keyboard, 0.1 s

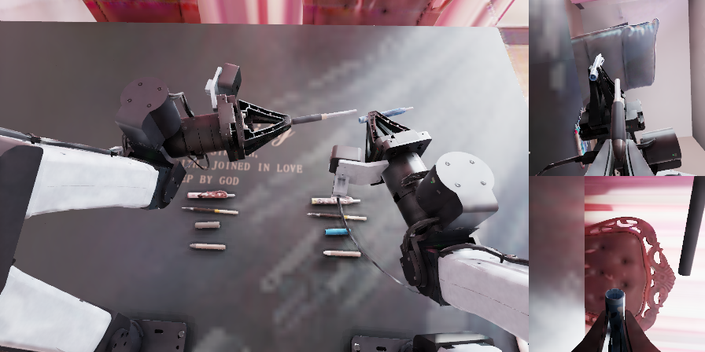R 164 412 284, -22 13 97, -4 -99 12, 9. L 12 380 263, 99 1 16, 3 -99 -12, 9. Camera 557, -3 91 42, 100 3 0

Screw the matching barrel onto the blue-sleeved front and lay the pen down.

R> a2 f1 x9 L> x9
